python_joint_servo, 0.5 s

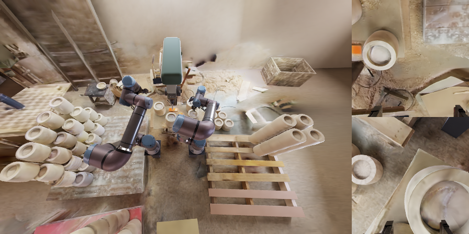R joints 67 -103 127 -114 -90 -52, 386 -249 482, 0 0 -100, -49 87 0, 60. L joints 73 -125 111 -103 -80 -14, 382 298 750, 48 2 -88, -1 100 2, 88. Camera -340 -8 1534, 51 -1 -86, -1 -100 0
right.servo_j([1.173, -1.790, 2.214, -1.986, -1.579, -0.904])
right.gripper.move(0.060)
left.servo_j([1.272, -2.188, 1.941, -1.796, -1.403, -0.251])
left.gripper.move(0.088)

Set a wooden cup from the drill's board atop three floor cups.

right.servo_j([1.150, -1.782, 2.261, -2.040, -1.579, -0.929])
